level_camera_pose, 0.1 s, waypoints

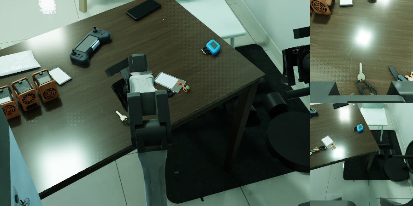R 405 783 789, -20 67 72, 96 -1 27, 73. L -88 995 865, -39 78 48, 77 -1 64, 28. Camera 1094, 0 75 66, 100 0 0
R601696447480567572596499527073 L478749466461578548577499564028

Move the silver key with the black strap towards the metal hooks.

L476757468460580544575501566029
